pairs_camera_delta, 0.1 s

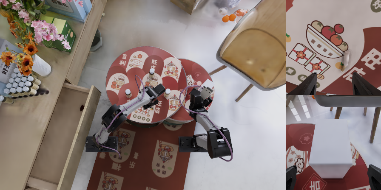R 402 -15 1210, 54 -50 68, 78 60 -17, 88. L 40 62 1218, 1 28 96, 91 -41 11, 43. Camera 1262, 0 -25 -97

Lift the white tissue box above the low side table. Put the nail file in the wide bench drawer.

R: position x=+0 y=-1 z=-1 rotation rx=+0.2 ry=+0.0 rz=+0.1 grip=+1 | L: position x=+11 y=-2 z=+7 rotation rx=+1.0 ry=+0.1 rz=+0.1 grip=-1
